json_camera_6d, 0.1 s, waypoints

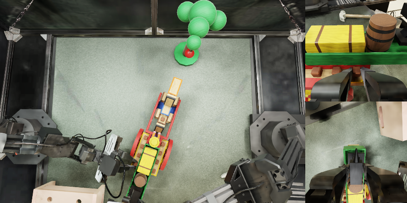R -57 299 647, -9 8 99, -94 -35 -5, 22. L -65 212 735, 82 38 44, -36 93 -13, 11. Camera 861, 0 -15 -99
{"right": {"position": [-0.057, 0.299, 0.647], "rotation": [-0.343, 0.933, -0.107, -0.935, -0.350, -0.051], "gripper": 0.022}, "left": {"position": [-0.065, 0.212, 0.735], "rotation": [0.456, 0.050, -0.889, -0.355, 0.926, -0.131], "gripper": 0.011}}

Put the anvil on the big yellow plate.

{"right": {"position": [-0.056, 0.302, 0.642], "rotation": [-0.337, 0.935, -0.113, -0.937, -0.344, -0.056], "gripper": 0.000}, "left": {"position": [-0.065, 0.213, 0.735], "rotation": [0.447, 0.055, -0.893, -0.360, 0.925, -0.123], "gripper": 0.000}}
